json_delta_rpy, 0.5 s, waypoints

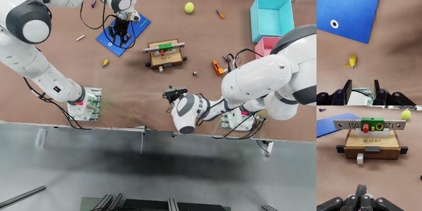R 74 -54 117, 77 20 -61, 25 -97 0, 1. L 320 290 170, -37 36 -86, -37 -90 -22, 40. Camera -246 9 1035, 22 1 -98, 6 -100 0

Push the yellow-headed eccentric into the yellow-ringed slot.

{"right": {"rotation": {"roll": 0.0, "pitch": -0.1, "yaw": 0.0}, "grip": 0.00}, "left": {"position": {"x": 5.0, "y": 87.5, "z": -117.5}, "rotation": {"roll": -3.4, "pitch": 24.9, "yaw": -6.3}, "grip": 0.48}}
